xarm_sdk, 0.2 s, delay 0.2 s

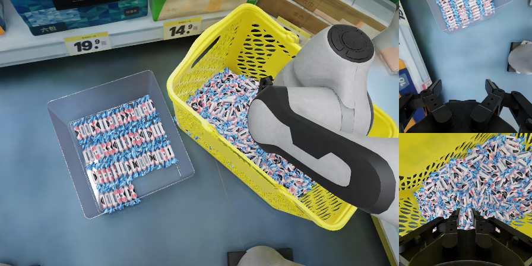R 383 -300 159, 0 0 -100, -95 -31 0, 24. L 325 317 316, 0 2 -100, -100 0 0, 85. Camera 168 -22 830, 24 -17 -96, -4 -99 16
right.set_servo_cartesian([383.0, -299.6, 158.5, 180.0, 0.3, -72.0])
right.set_gripper_position(236)
left.set_servo_cartesian([325.4, 316.8, 316.3, 179.7, 1.1, -89.8])
left.set_gripper_position(849)

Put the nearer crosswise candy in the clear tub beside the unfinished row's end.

right.set_servo_cartesian([384.0, -299.7, 128.3, 179.9, 0.1, -66.8])
right.set_gripper_position(238)
